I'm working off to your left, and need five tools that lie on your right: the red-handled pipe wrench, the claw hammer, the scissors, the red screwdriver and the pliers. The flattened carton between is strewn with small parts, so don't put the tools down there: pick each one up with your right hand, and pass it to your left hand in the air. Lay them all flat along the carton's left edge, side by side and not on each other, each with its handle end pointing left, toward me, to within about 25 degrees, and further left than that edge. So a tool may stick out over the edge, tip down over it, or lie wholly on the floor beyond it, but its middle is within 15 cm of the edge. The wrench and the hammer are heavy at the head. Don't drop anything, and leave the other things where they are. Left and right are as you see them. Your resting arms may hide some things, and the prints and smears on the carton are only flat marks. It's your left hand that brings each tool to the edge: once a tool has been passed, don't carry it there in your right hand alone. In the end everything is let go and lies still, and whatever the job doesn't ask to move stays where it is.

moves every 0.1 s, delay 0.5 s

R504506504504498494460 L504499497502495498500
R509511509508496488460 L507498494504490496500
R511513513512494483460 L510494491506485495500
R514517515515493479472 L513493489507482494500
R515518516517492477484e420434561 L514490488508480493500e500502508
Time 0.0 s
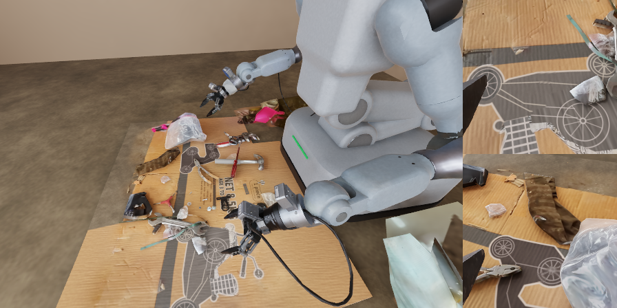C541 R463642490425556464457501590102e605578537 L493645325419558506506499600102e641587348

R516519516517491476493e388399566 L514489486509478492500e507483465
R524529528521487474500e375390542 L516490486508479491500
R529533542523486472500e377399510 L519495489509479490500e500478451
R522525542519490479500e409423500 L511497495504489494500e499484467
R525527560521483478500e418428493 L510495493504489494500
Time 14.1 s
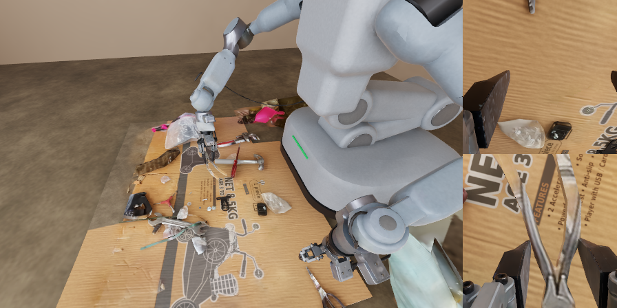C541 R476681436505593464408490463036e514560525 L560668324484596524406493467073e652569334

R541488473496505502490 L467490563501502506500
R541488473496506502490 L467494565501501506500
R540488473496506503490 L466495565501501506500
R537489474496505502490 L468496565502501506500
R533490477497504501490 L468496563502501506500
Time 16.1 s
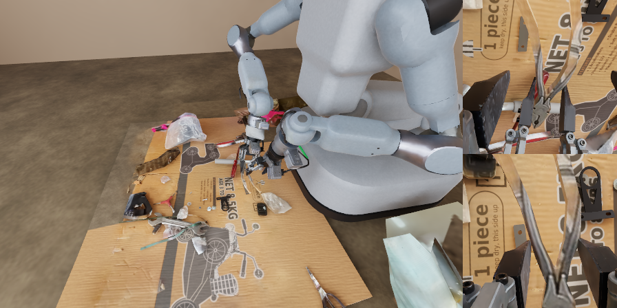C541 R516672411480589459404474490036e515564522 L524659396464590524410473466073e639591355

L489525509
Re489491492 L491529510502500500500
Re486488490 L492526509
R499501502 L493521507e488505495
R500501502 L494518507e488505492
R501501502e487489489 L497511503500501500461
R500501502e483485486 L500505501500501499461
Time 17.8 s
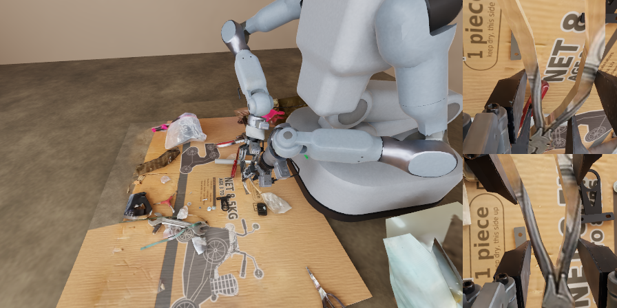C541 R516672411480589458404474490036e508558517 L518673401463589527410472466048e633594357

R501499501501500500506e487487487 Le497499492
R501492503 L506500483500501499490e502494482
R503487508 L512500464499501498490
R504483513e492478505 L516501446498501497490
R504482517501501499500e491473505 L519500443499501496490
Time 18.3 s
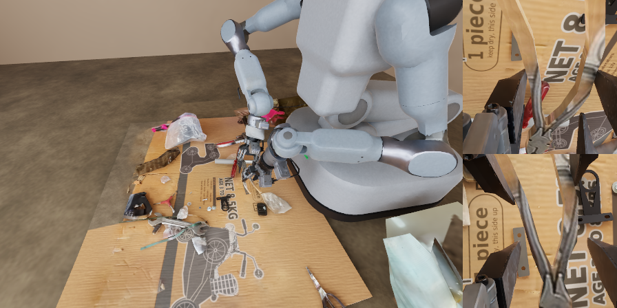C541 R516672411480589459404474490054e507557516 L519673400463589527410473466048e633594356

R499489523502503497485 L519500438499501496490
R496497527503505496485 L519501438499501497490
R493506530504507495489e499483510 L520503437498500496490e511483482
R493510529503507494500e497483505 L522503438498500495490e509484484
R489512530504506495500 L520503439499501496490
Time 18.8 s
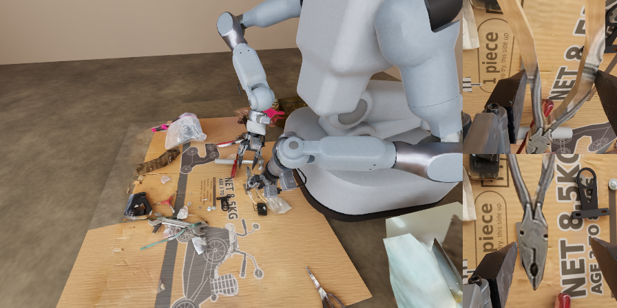C541 R517667414480589459404474490057e503550515 L524674386467590527408476468048e635590347

R488514532505507496500 L520504437499501496490
R489513530504508496500 L522506437498500496490
R490513530504508495500e500489506 L522507437498500496490
R490514531504507494500e498488503 L522509438499500495490e497494489
R488513531504506495500 L522510437499500495490e493498492
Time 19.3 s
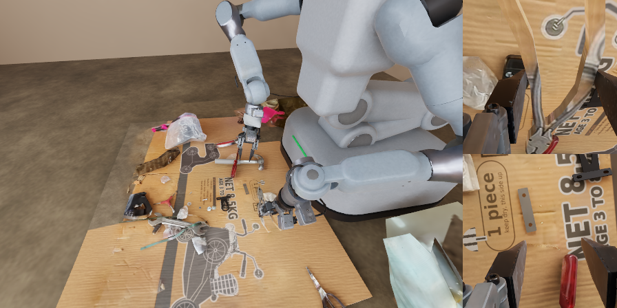C541 R515667427485592465401483499043e502541520 L533674356474593527406482471048e640581335

R488512530504507496500 L519513439499500496490
R490512528504507496500 L519516439499500496490
R492510523503506496500 L519519442499500496490
R492509520503505497500e498494499 L518521444499499496490e480505491
R494506515502503498500e496493496 L514516457499499497490e482507495
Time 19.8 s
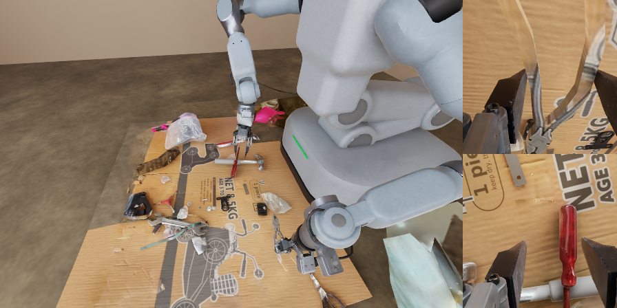C541 R511674441490596473401493511043e503537524 L544678326481595526404488474048e639574326

R495505511502502499500 L509512469
R497503507 L503505484
R499501503 L501501493
L499499498
L499499499
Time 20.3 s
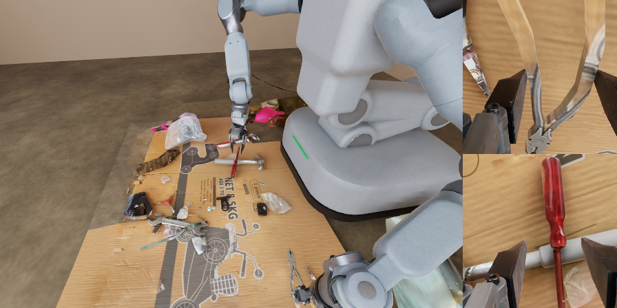C541 R508679453494597478402499521043e504535526 L553686298488596525403494477048e632574321

hold
L499499499
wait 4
R500519497500499499500 L499506500
R499537494501498499500 L499512500
R498540494 L501516500
R498533495 L501517502
R498527496 L501515501
R498524495 L500513501501500499490
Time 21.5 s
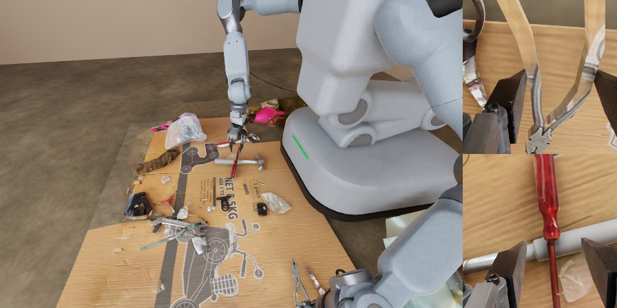C541 R507680455495598480402499522043e503535525 L554688292488596524403494476048e629575320

R498514496500499500464 L501508501501500499519
R498505498500499500464 L500504501500500499519
R498501499499500500475 L501502501500500500515e500496496
R499500499499500500486 L501502501500500500505e500496496
R499500499500500501486 L504502500
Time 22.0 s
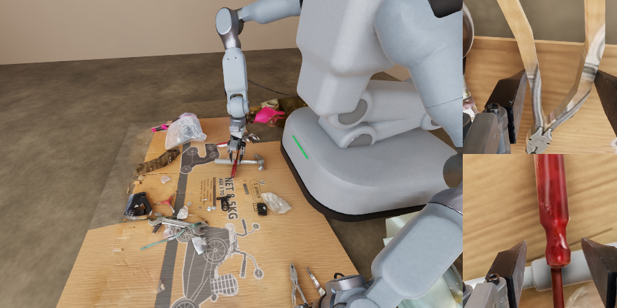C541 R507697452496598481402500520043e502546516 L554695292488596524403494476048e626577320

R499500500500500501486 L503502501
L502501501
hold
hold
hold
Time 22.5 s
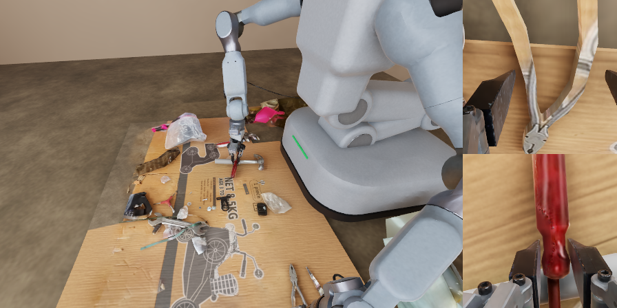C541 R506699451496598480402500520022e502548514 L553696292488596524403494476065e625577319

hold
R501492500 L500481498
R501483500 L501462497
R499474497 L492456517499501502483
R498470495 L484460541499502504483
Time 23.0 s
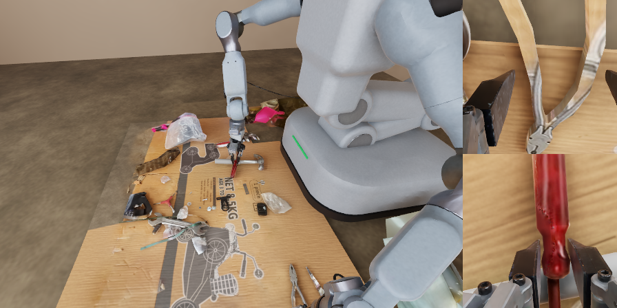C541 R506699452496598480402500520022e502548515 L554697292489596524403495476065e626577319

R501470490498497501490 L481466560500503504487e527502522
R502472485497496502490 L480469562499502504500e522506524
R505476479497494504490 L476470563499502505500
R507479473496493505490 L478471563500503505500
R510485467495491505490 L478474565500502505500
R510490465494491505490 L480476566499502505500
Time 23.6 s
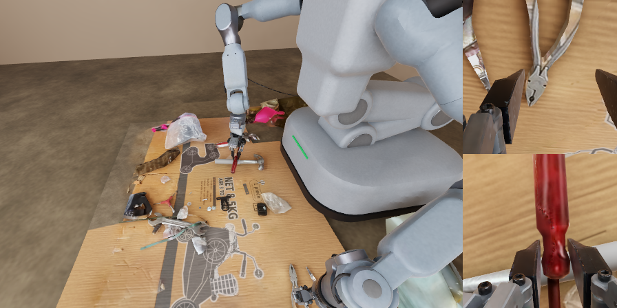C541 R507689451496598480402500519022e501542518 L552681302487596524403493475051e635572320

R510492465494491506490 L479479568500503505500e502505508
R511493466495491506490 L478481569500503504500e496507505
R512493465495490505490 L478486568500503504500
R511493465494490505490 L476487571500502505500
R509493467494491505490 L478492571500502505500
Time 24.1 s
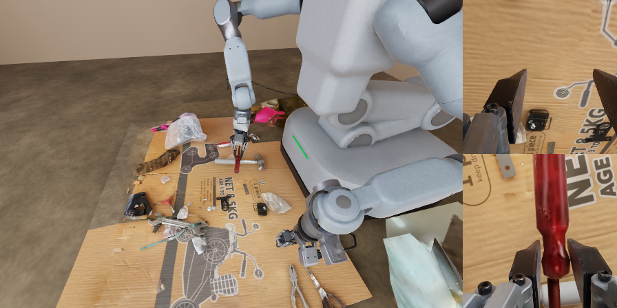C541 R509679439491596473401493508022e500539517 L542667332481596522404486477049e642575330

R510494469495492505490 L477494572501503505500
R508495474496493505490 L478496569501502505500e478523518
R508495477497494503490 L478496568501502505500e477524522
R505496484498496502490 L483497554500502503500
R503497487498497502490 L488498541501501502500
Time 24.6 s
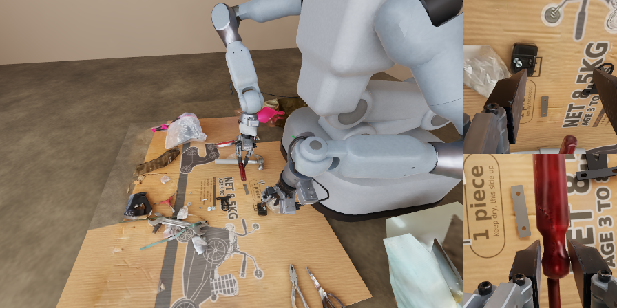C541 R513676421486591462402482492022e497542508 L533661365475595520404480479049e639581336

R501499494 L494500520
R500500497 L498500507
R498500499
R498500499 L498500499
R499499499
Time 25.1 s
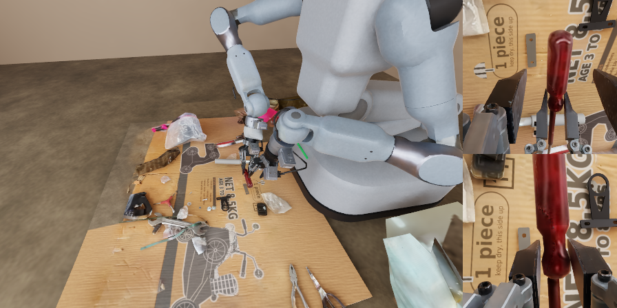C541 R516674410485588455405475484022e496545502 L524660395469593520406473481049e631592346

R499499499
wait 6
L497510502498500499500
L494521503495500498500
L495524506496501498500
L496522506
L496518504e496505512
Re497497494 L497516503e497504511
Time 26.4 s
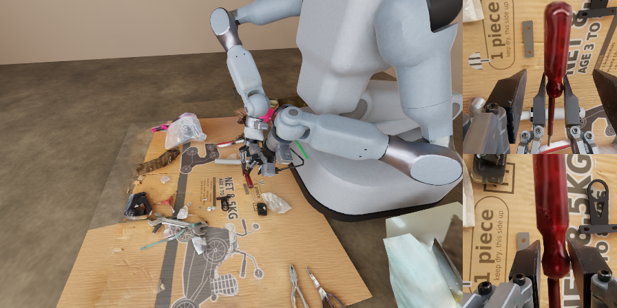C541 R517674409485588454405474483022e496545501 L523661398469593520406472481049e629594349

Re497496493 L499510502500500499461
L501505500499500499461
L500501501500500500472
L501500502500500500487
L501500501500500500487
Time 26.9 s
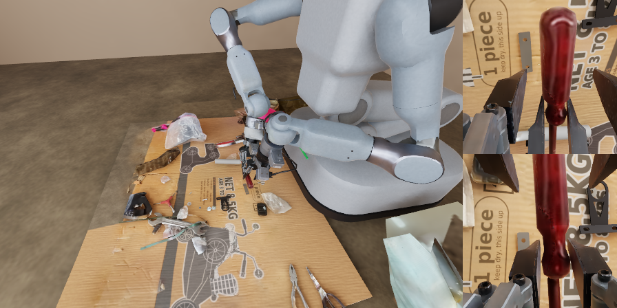C541 R517674409484588454405474483022e496545501 L519670400470594516405473483049e625597353

L501500501500500500487
hold
hold
R500500500500500500523
R500500500500500500523
R500499500500500500519
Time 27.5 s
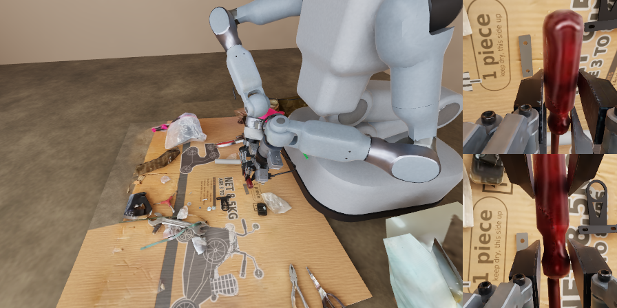C541 R516673409484587454405474483022e495544500 L519672400471594516405473483024e624597354

R500499500500500501506
R502485510500501500500 L503500481501500498490
R505472520 L507501462
R502478538501509496531 L508502441499499497490
R501490551501516493531 L512501438500499496490
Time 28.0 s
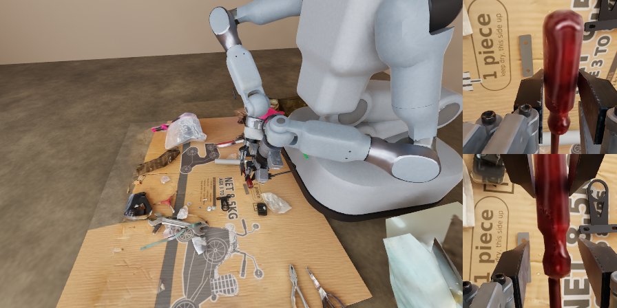C541 R517673409485588454405474483040e495543500 L519672400471594516405473483024e625597354

R501503561501520491521 L510501434500499497490
R500508562501522490506 L511502433499499497490
R499510563502523490500e535496558 L512503433499499496490
R499510563502522490500e540495556 L513503434500500495490
R499511562501523489500 L513504433500499496490
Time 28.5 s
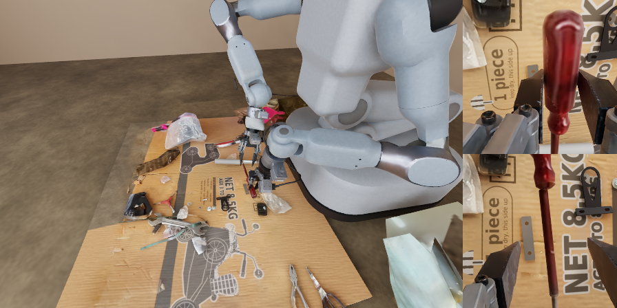C541 R518666420484588456403478491060e497538511 L522673385475595518404478483024e627593346

R496511562501523490500 L513504433499499496490
R495512565502523491500 L514506434500499495490
R495511565502523491500e543490536 L513507434500499496490
R495511565502523491500e544491532 L512509432500498496490e492483474
R495511565502523490500 L512510434500499496490e488484475
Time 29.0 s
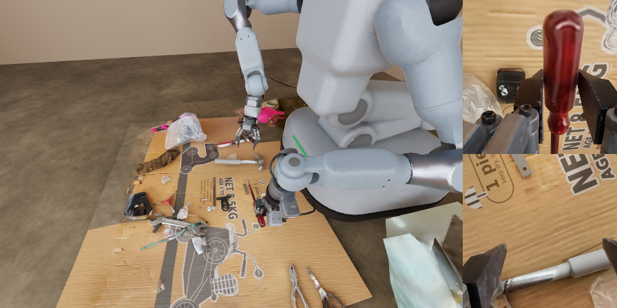C541 R519670451485592464404496529073e513534538 L527673354480596519403484483024e630585333

R495511565502522490500 L512514433499499496490
R493512567503522491500 L512518436500498496490
R493511563503521492500 L512520439500498496490
R494510559503520492500e523497510 L511521441500499496490
R496507545502515494500e517500507 L509517455501499497490
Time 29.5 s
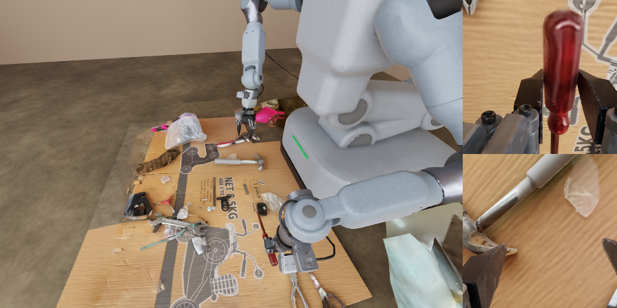C541 R519675482490595470425512565073e533528555 L533677323487597520402491482024e628578322

R496505534502510497500 L506512466500498497490
R499503517501505499500 L503505482
R499501508 L501501493
R500500503 L500499498
R500500502 L500499498
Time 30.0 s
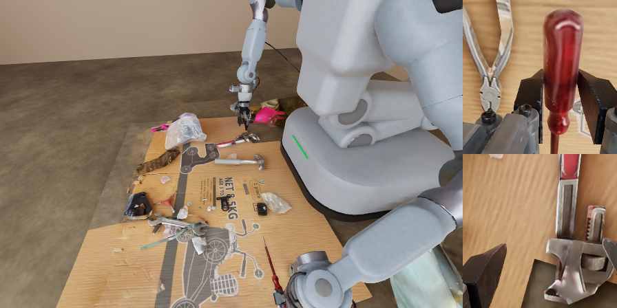C541 R518680511496597475457521588073e544525561 L538686294493598520402496482024e618576315

R500500502 L500499498
R500500502 L500499498
R500500502 L500499498
hold
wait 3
R499519497 L500506500
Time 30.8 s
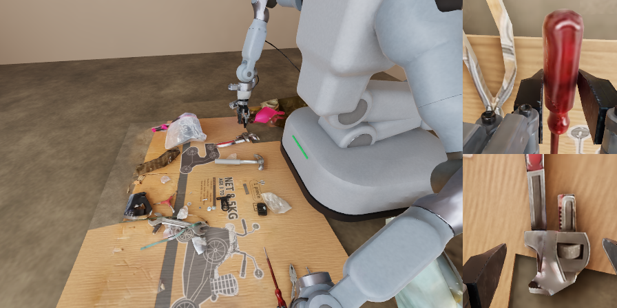C541 R518681517496597476463521590073e546525561 L539688288495598520402498481024e614576314

R499537493 L500512500
R501539492501498500500 L500515501
R503533496 L500516502
R502527497 L500514501500499501490
R501523496 L500513501
R500514497501500500465e498513495 L501509501500500500520
R500506498501500500465e503506500 L500505502500500500520
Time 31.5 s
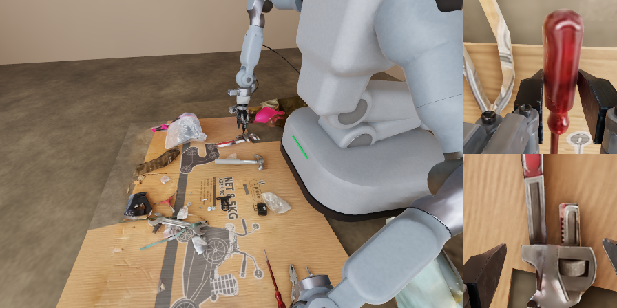C541 R517689515495597476463521591073e539530558 L539691287495598520402498481024e613577314

R499501499500500500474 L501503502500500500515
R499500500500500500486 L501502502e501497497
R499500500500500500486 L501501502
R500500500500500500486
hold
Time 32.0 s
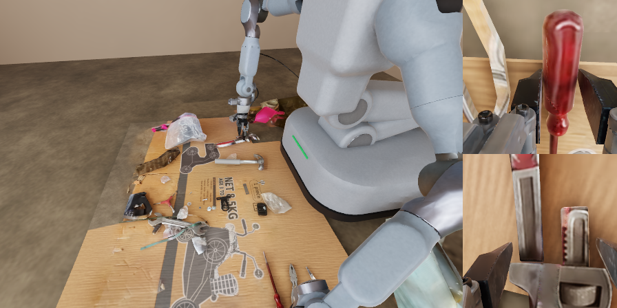C541 R517700513496597477463519591058e532539552 L539696287494598520402498481032e610579315

hold
hold
R500485499 L500483499
R500470499 L500465498
R498461490499498501490 L495458513500500502533
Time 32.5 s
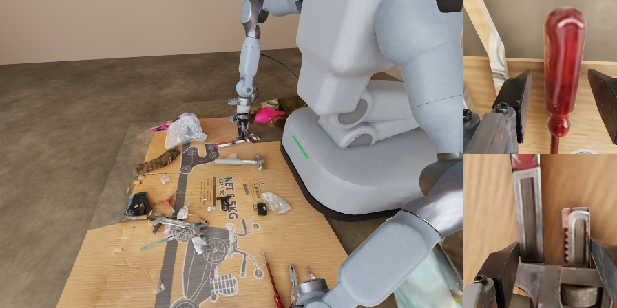C541 R517700513496597477463519591053e534539553 L539696287494598520402498481041e611578314

R498461479498495502490 L491460534501500503533
R499468461498489504490 L491466553503501503523
R500475450499485505490 L490469555503501503506e523503514
R502483435498480505490e491509494 L489471558503501503500e520507516
R502488427498477506490e483517488 L487472559503501504500
R503491424499477507490 L487473559503501504500
R504491425499476507490 L488475561503500504500
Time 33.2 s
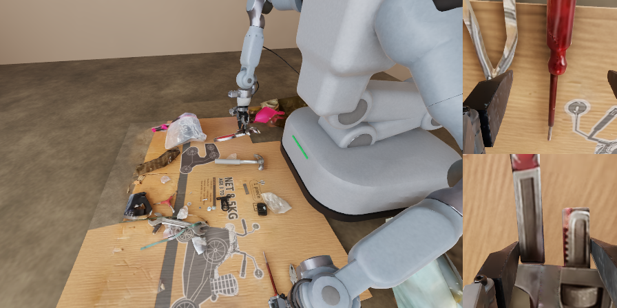C541 R517687511495598480457517589053e539531558 L538681296492597521402497479071e620573313

R505490426499476506490 L489478562503500504500
R503490428499476506490 L489481563503501503500
R502490427499476507490e468523463 L489485564504501503500
R502490428500476508490e467521458 L488487565504501504500e499508509
R503490428499476507490 L488491565504500504500e496509508
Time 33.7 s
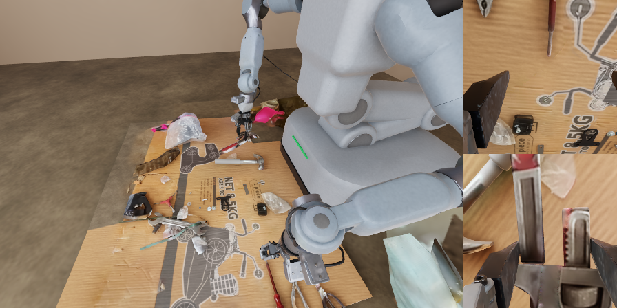C541 R516681482492597479426508567053e532536552 L534667324487596525403493478074e629574319

R504490428499475506490 L488495566503501504500
R501490432500476507490 L489499566504501503500
R500491434500477508490e466501433 L488501567504500503500
R500492442500481507490e471494436 L488502563504500503500
R498493452500483506490 L489501564504501503500e489517519
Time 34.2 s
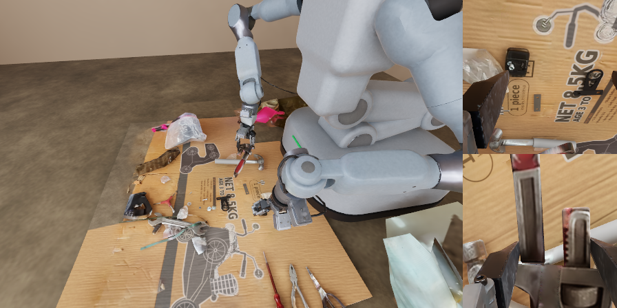C541 R517678448490597478405497530053e514546534 L529659355482594530404489476074e631579325

R497495466501487504490 L492501548503500503500e490512514
R497496474500491503490 L495500536502501502500
R498496485499495502490e491488476 L497501516
R499497494e494489484 L498500507
R498498498
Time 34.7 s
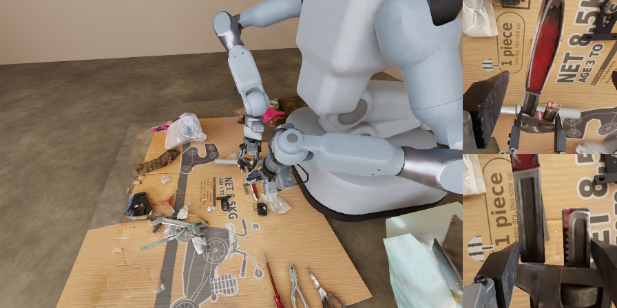C541 R518675417489596474401486491053e499549505 L524660386477591535404486475074e628588335

R499498497
R500497496
R500498497
R500498498
R501499499
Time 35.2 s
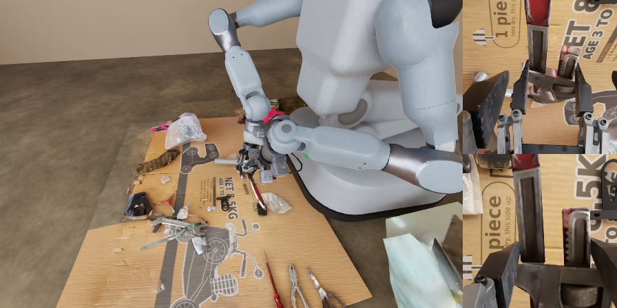C541 R517674409488596474403483481053e494546493 L522660398475590537404484475074e625591339

hold
hold
hold
hold
R500501499494499499490 L497512505
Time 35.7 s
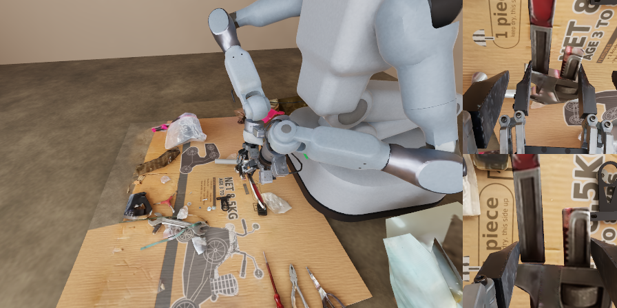C541 R517673408488596473404482480053e494545493 L522660398475590537404484475074e625591339

R499502498488497498490 L494525510501499499500
R498504504486496497490e500490520 L495528512
R497505506484496496490e503494522 L495525509
R496505506488497498490 L496520508
R495506507493499499490 L497518508
R499503502496500499490 L499511505500500500464
R499501502 L500504502500500500464
R498501502 L500501500500500500474
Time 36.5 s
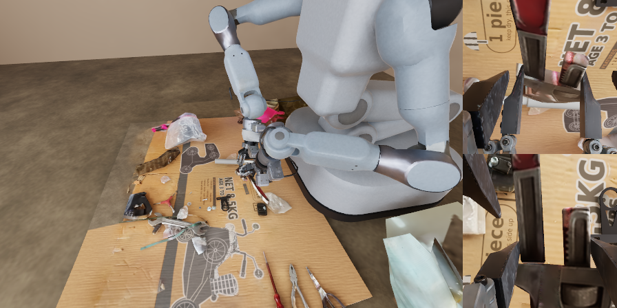C541 R518673405494589454404482478053e495544498 L520669401475589537405485474074e623594343

L500500500501500500487
L500500500501500500486
L500500500500500500486
hold
hold
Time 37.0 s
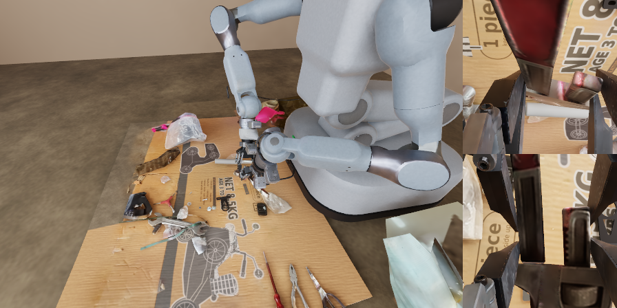C541 R517674407496584446404481478053e496544503 L518674404475590537405485474053e621596346

hold
R500500500500500500520
R500500501500500500520
R500500502501500500516
R500501503501500500505 L499498502
R501486513501501499477 L499498502
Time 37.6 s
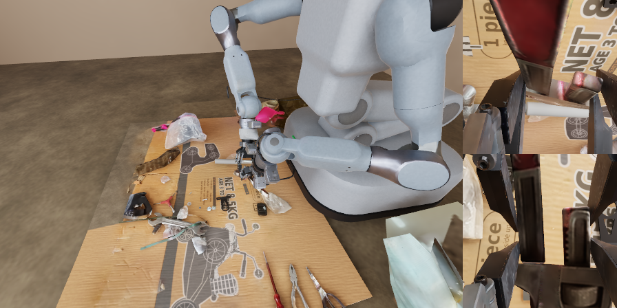C541 R517674407496584446404481479053e496544504 L518674404476589538405485474053e621596346

R502470524500503499477 L499498502
R504478528501512498484 L499497487501500499490
R509494527501521496495 L500497472501500498490
R515505527501526493500e526526538 L499498452500500497490
R515510528501529492500e531531537 L499498444500499496490
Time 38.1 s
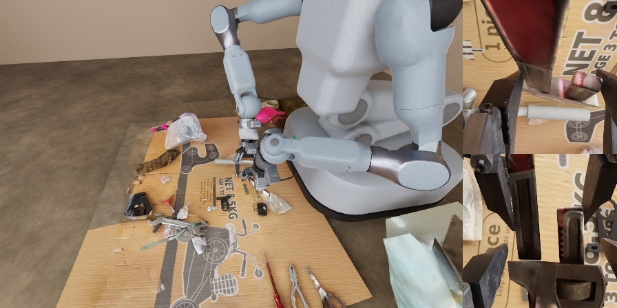C541 R517673407496584445404481479068e497543505 L519675403476590537405485474053e621595345

R514511527501531492500 L499499438500499495490
R514510526501531493500 L499499437500499495490
R514510526501530493500 L499500436500498495490
R514510526500530493500 L500501436500498494490
R513511527501530493500e531524518 L500502435500498494490
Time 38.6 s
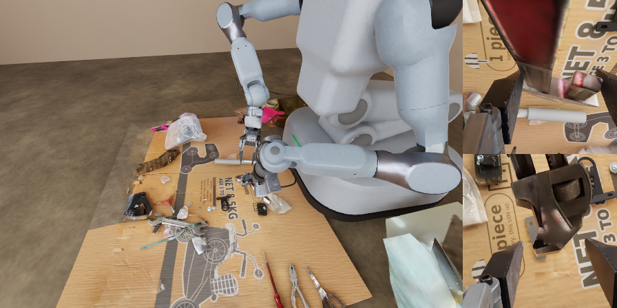C541 R518668422483585450402487511048e504544521 L519674392479589540404489474053e621593340

R513511527501530493500e531523516 L499502435500498495490
R513511526501531493500 L500503435500498495490
R512511527501531493500 L501505436500498494490e480495487
R511510527501530493500 L501509437500498494490e476497490
R510511528501530493500 L500511438501498494490
